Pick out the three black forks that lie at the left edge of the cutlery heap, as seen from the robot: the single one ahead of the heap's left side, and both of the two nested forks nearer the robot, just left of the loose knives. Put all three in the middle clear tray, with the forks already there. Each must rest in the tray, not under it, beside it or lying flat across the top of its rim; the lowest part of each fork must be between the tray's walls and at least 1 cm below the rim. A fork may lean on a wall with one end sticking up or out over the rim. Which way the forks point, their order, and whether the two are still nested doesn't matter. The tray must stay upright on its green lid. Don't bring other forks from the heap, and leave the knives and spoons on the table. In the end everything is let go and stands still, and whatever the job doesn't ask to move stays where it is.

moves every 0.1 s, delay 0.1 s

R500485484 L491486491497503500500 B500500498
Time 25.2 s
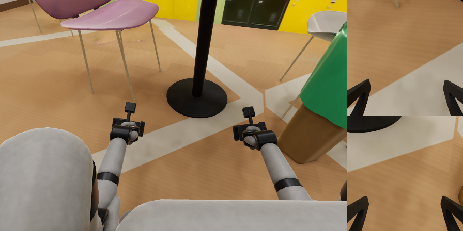C546 R588661382515566574597477500089e576606264 L450659386490566575598519496089e456605268

R499474465 L482470482495506500500
R502466457 L475458478495508501500
R505471453497501499500 L474458477495508501500
R503466457497500499500e502505464 L478456477494508500500
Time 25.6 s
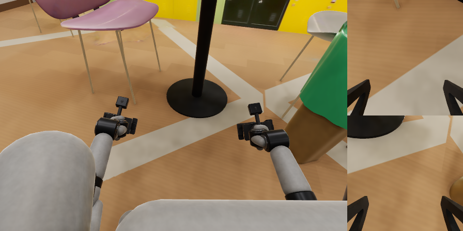C546 R587646372514564575598478500089e579608254 L444646380496570571598518487089e447603263

R501457462e501503471 L478454477494508501500
R499456465 L480450478494508501500
R497457466 L481450478494507501500
R497459469 L481452479494507501500
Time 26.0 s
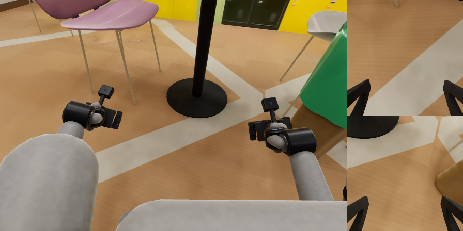C546 R588627358515565575597477499089e582608244 L435627371503576565596516476089e433596259

R504463478496498501500 L482453480495508500500
R506476484496499499500e530454491 L489470486496505500500
R504485489499502496500 L497484495
R495498489 L503495498
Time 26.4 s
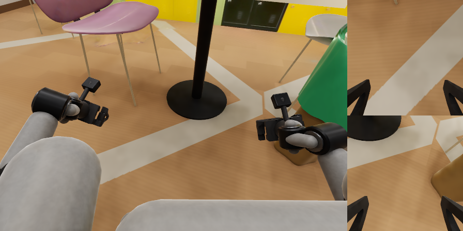C546 R589620352514565575598478501089e595602240 L430620365508579560593515468089e424589255

R501485490496499502500 L491477491498502500500
R502483492499499501500 L491475493
R502485491501502497500 L495482497
R500483488497499501500 L495474492498503500500
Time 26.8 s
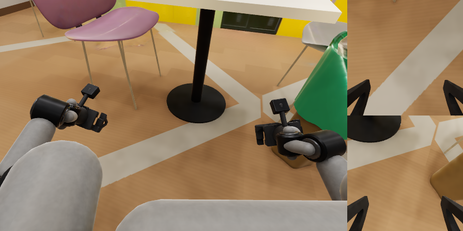C546 R588623350514564575598478501089e595602237 L428624363510580559593514465089e423589253

R499484487497499502500 L491477491497502500500
R503481491500502497500 L493482497e495463496
R499481489498500500500 L494474493498503500500
R498483488498500501500 L492476491498502500500
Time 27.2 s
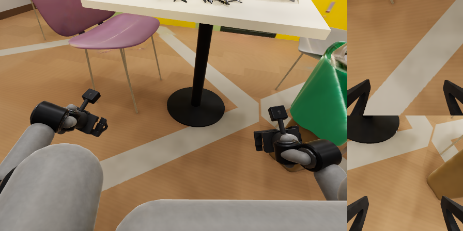C546 R588628346513565574598479501089e595602233 L426629361512582556592512462089e422588251

R501483491500501497500 L494481497
R500480491498499501500 L495474493498503501500
R498484488497500502500 L491478491497502501500
R501485491499502498500 L494482497
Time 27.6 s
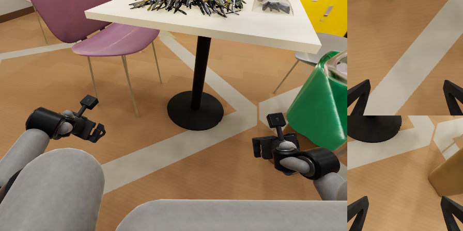C546 R588631344513566574598479501089e595601229 L424632358513583554591512459089e421587248

R499480492499499501500 L494473493498503500500
R498482490498500501500 L492476493
R501485492498501497500 L494482498
R499481493498499501500 L495474493498503500500
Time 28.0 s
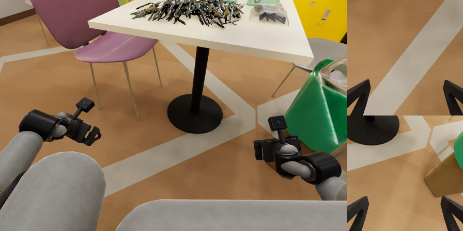C546 R588633342514565575598478501089e596600227 L422634356515584552589511456089e419585247

R501482491499500500500 L491476493
R500486491499501498500 L495483498
R498482492498499501500 L495474493499504500500
R499481491498501500500 L491475494
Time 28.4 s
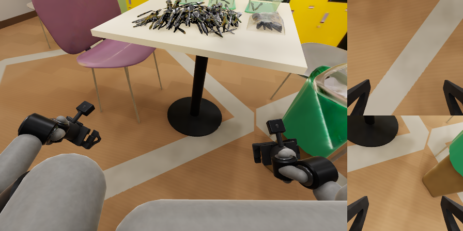C546 R587636340514565575598478501089e595600225 L420637353517585549588509454089e418583246

R504471495499499500500 L489465491498504501500
R498477492498500501500 L496475493498503500500
R500484492498502498500 L496482498
R499480494499500501500 L496474494498502500500
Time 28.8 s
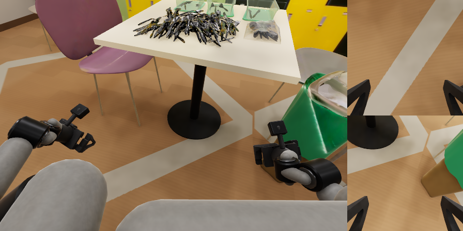C546 R588636339514564575597478501089e596599224 L417638351518586547586509450089e417582243

R498482491498501500500 L492475494
R503472496499499500500 L489464492498503501500
R496477492498501500500 L495475494498503500500
R502469497499499500500 L490464492498504501500
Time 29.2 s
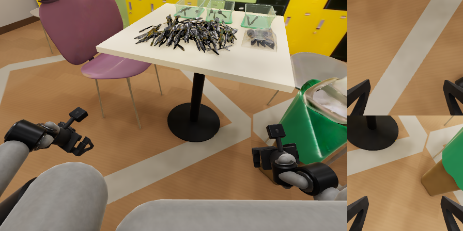C546 R588638338514565575598478500089e595600223 L415640348520587544585507448089e416581242

R496477493498500501500 L496474494498503500500
R503469498499500499500 L491463493498503501500
R498476494498501499500 L496475494498502500500
R500471497498500501500 L491464493498503501500
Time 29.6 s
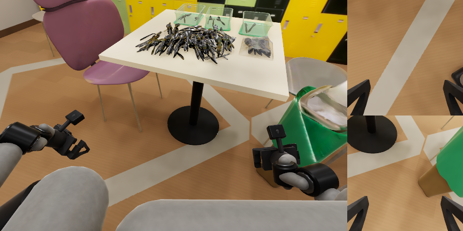C546 R588638338514565575598478501089e595599222 L412640345521589541583506445089e415579241

R498476494498501500500 L496474494498503500500
R501470497499500500500 L492463494498503501500
R498477494498501500500 L496474495
R501471497498499500500 L492464494499503501500
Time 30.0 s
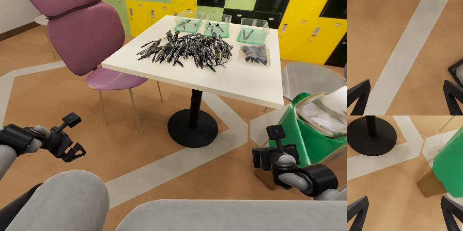C546 R588638338514565575598478500089e595600222 L410641342523590538582504442089e415578240

R499477495498500499500 L496475495
R502471498499499500500 L493465494498503501500
R499477495498501500500 L496475495
R501471498499500500500 L492463495499502501500
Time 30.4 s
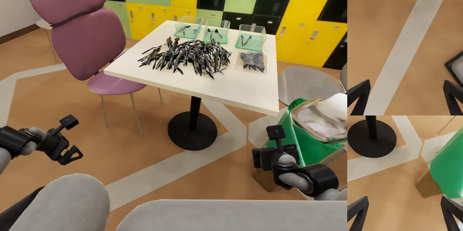C546 R588638338514565575598478501089e595599222 L408642340524590535580502440089e414577239

R498476495498501500500 L495474496
R500470498499500501500 L493464495499503501500
R499475495498501499500 L496475496
R501470498499499500500 L493464497499502501500
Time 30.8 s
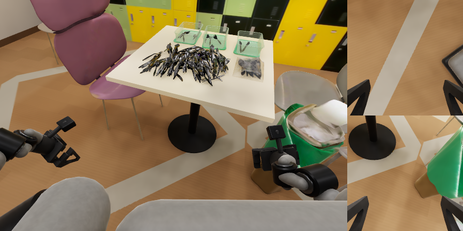C546 R588638337514565575598478500089e595600222 L406642338525591533578501438089e414576238

R498477496498500500500 L497474497
R501471500499500500500 L494463497499502501500
R498477496498500500500 L497475497
R500469501 L495465497
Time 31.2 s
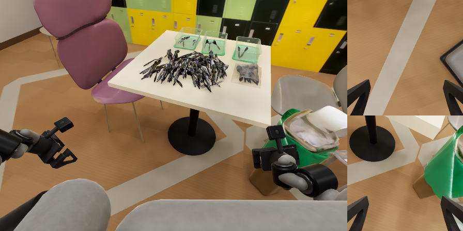C546 R587638337514565575598478500089e595600222 L404642337526591532577500437089e413575238

R500476499 L497475498
R500468505 L496463499499502501500
R498478500 L499475498
R499469504 L497465500
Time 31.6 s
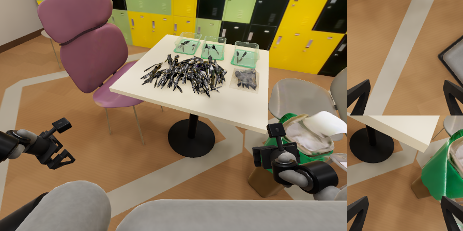C546 R588637339515565574597478500089e595600224 L403641335526592530577499436089e413575237

R498477500 L499476499
R500468504 L498465500
R498477500 L500475500
R499469504 L499465501
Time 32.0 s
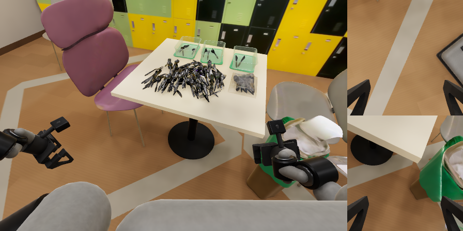C546 R588635340515565574597478500089e595601226 L403640335526592530576500435089e413575237

R498478500 L500475500
R500468504 L500463502
R498478500 L501475500
R498486499 L500483501e502488500
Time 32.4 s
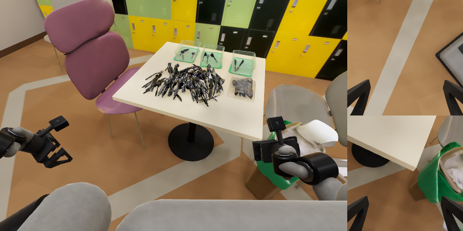C546 R588633342515565574597478500089e595601227 L402638335526592530576500436089e413575237

R498496496 L501493500e502496500
R499501496 L501496500
R499503496 L502497500
R499503496 L501496501
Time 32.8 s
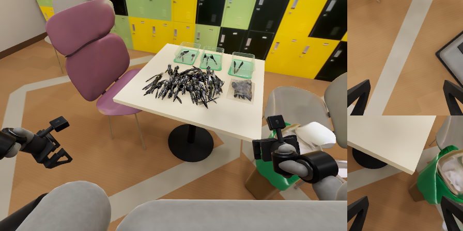C546 R588633343515565575597478500089e594601228 L402639335525592530576500435089e414575237

R500504496 L501496501
R500502497 L500497501
L500498500
L500498500
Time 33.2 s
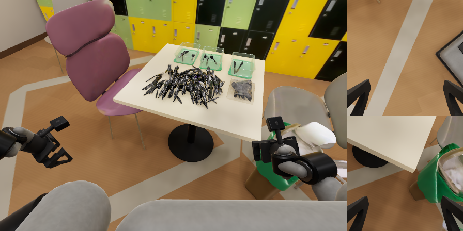C546 R588634342514566574598478501089e594601228 L402639335525592530576500435089e414575237

R500498500 L500498499
R500498500 L500498500
R500498500 L500498500
R501498500 L500498500
R501498500 L500498500
R501498500 L500498500
R500497500 L500498500
R500498500 L500498500
R500497500 L500498500 B505499499
R500497500 L500498500 B510497499
R500497500 L500497500 B514496498
R500497500 L500497500 B518495498
R500497500 L500497500 B519495498
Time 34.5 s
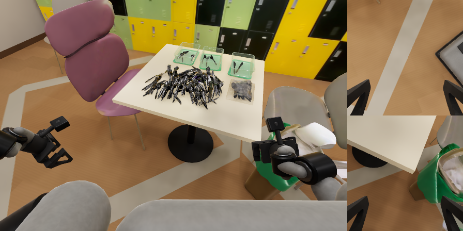C546 R588635342515566574598478501089e594601228 L403639335525592530576500435089e414575237

R500497500 L500497500 B519494498
R500498500 L500497500 B519494497
R500498500 L500497500 B518494498
R500498500 L500497500 B518494498
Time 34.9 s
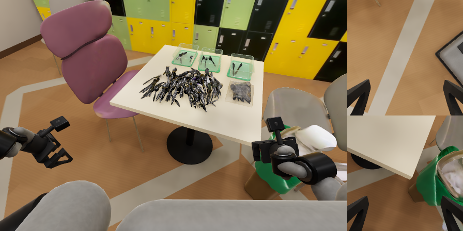C546 R588635342515566574598478501089e594601228 L403639335526592530576500435089e414575237

R499497500 L500497501 B518495498
R499498500 L500497500 B519495497
R500498500 L500498500 B519495497
R501497500 L500498500 B519494498
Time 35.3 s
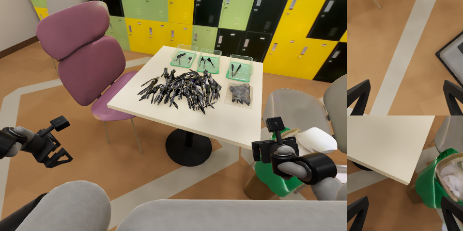C546 R588635342515566574598478501089e594601228 L403639335525592530576500435089e414575237

R500497500 L500498500 B519494498
R500498500 B519494498
R500498500 L500498500 B519494498
R499498500 L500498500 B519494498
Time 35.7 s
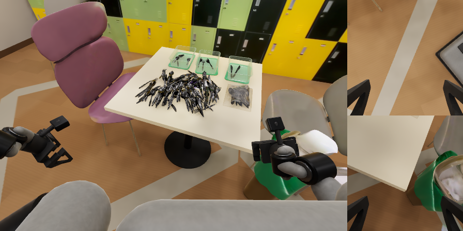C546 R587635342515566574598478501089e594601228 L403639335525592530576500435089e414575237

R500498500 L500498500 B518494497
R500497500 L499498500 B518495497
R499498500 L500498500 B518495498
R500498500 B519495498
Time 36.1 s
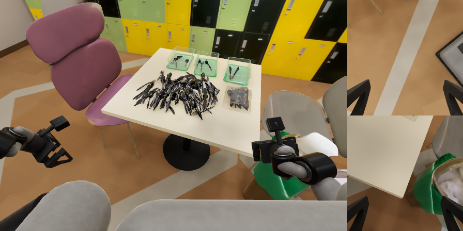C546 R587635342515566574598478501089e594601228 L403639335525592530576500435089e414575237

R500498500 L500498500 B519494498
R500497500 L500498500 B519494498
R500498500 L500497500 B519494498
R500498500 L500497500 B519494498
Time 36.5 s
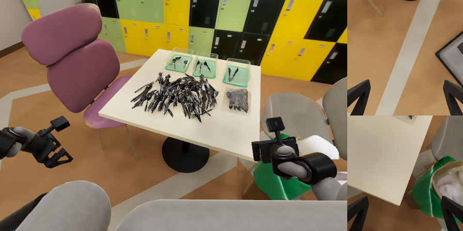C546 R587635342515566574598478501089e594601228 L403639335526592530576500435089e414575237

R500498500 L499497500 B519495497
R500498500 L499497500 B519495497
R500497500 L500498500 B518495497
R500497500 L500498500 B518494498
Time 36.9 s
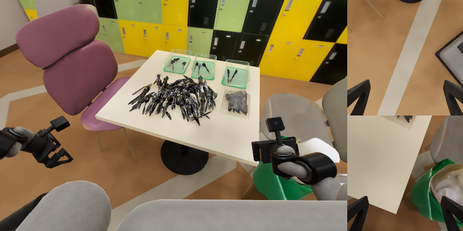C546 R587635342515566574598478501089e594601228 L403639335526592530576500435089e414575237

R500497500 L500497500 B518494498
R500498500 L500497500 B519494498
R500498500 L500498500 B519494498
R500498500 L500498500 B519495498
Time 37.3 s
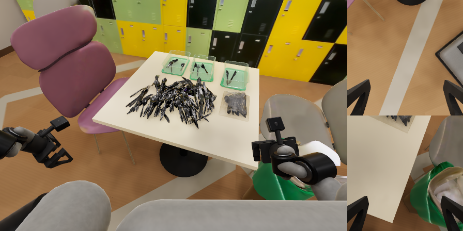C546 R587635342515566574598478501089e594601228 L403639335526592530576500435089e414575237

R500498500 L500498500 B519495498
R500498500 L500498500 B519495498
R500497500 L500498500 B519494497
R500497500 L500497500 B519494497
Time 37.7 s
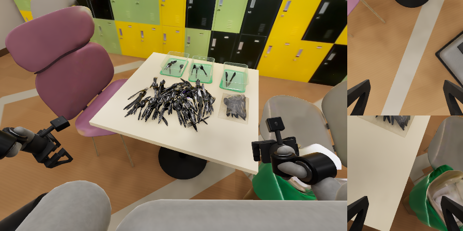C546 R588635342515566574598478501089e594601228 L403639335526592530576500435089e414575237

R500498500 L500497500 B518494498
R500498500 L500498500 B518494498
R500498500 L500498500 B518494498
R500498500 L500497500 B519495498
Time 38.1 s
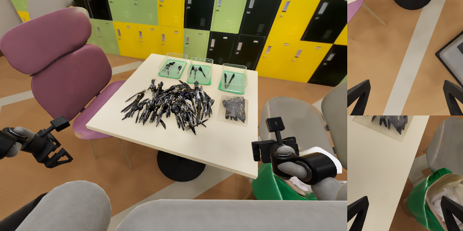C546 R587635342515566574598478501089e594601228 L403639335526592530576500435089e414575237

R500497500 L500497500 B519495497
R500497500 L500497500 B519495497
R500498500 L500497500 B519494498
R500498500 L499497500 B519494498
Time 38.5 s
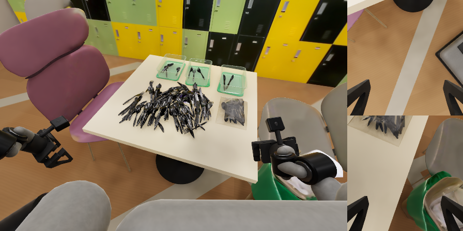C546 R587635342515566574598478501089e594601228 L403639335525592530576500435089e414575237

R500498500 L500498500 B519494498
R500497500 L500498500 B519494498
R500497500 B518495498
R500498500 B518495497
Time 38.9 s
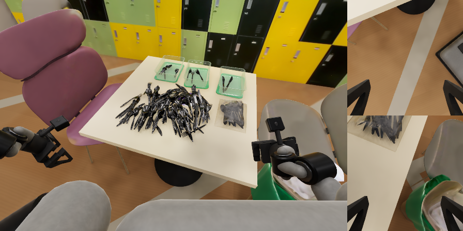C546 R587635342515566574598478501089e594601227 L403639335525592530576500435089e414575237

R500498500 L500498500 B518495497
R500498500 B519494498
R500498500 L500498500 B519494498
R500497500 L500498500 B519494498
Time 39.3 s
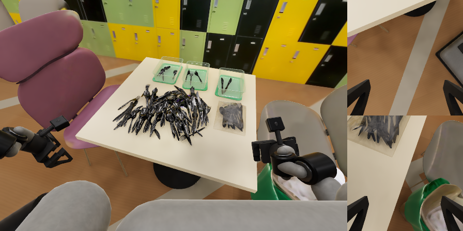C546 R588635342515566574598478501089e594601227 L403639335525592530576500435089e414575237

R500497500 L500498500 B519494498
R500498500 L500498500 B519495497
R500498500 L500498500 B519495498
R500498500 L500498500 B519495498
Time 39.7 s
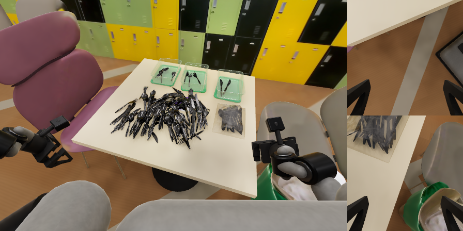C546 R587635342515566574598478501089e594601228 L403639335525592530576500435089e414575237

R500497500 L501498500 B518494498
R500497500 L501498500 B518494497
R500498500 L500498500 B518494497
R500498500 L500498500 B519494498
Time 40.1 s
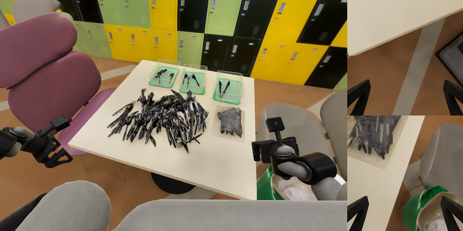C546 R587635342515566574598478501089e594601228 L403639335526592530576500435089e414575237

R500498500 L500497500 B519495498
R500498500 L500497500 B519495498
R500497500 L500497500 B519495498
R500497500 L500497500 B519494498
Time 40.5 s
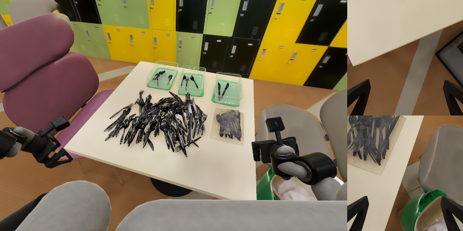C546 R588635342515566574598478501089e594601228 L403639335526592530576500435089e414575237

R500498500 L500497500 B519494497
R500498500 L499497500 B519494497
R500498500 L499497500 B518494498
R500497500 L500497501 B518495498
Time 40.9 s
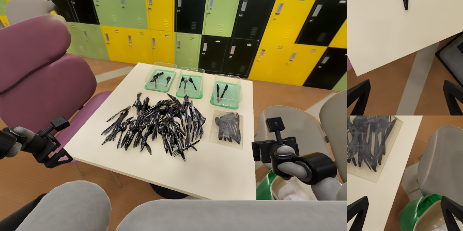C546 R588635342515566574598478501089e594601228 L403639335526592530576500435089e414575237

R500497500 L500497500 B518495498
R500498500 B519495498
R500498500 L500498500 B519494498
R500498500 L500498501 B519494497
